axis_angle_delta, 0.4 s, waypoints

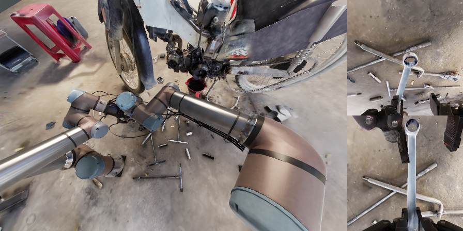R 270 218 162, 0 -1 -100, 97 -26 0, 14. L 311 311 197, -2 -70 -72, 100 -3 0, 50. Camera 72 -2 782, 41 8 -91, 8 -100 -6

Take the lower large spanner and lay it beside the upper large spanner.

right position: 0.0 0.0 0.1; rotation: 0.81 0.22 -0.54 0.2; gripper: 0.0
left position: -2.4 -2.9 -3.7; rotation: -0.06 0.02 -1.00 13.4; gripper: 5.1
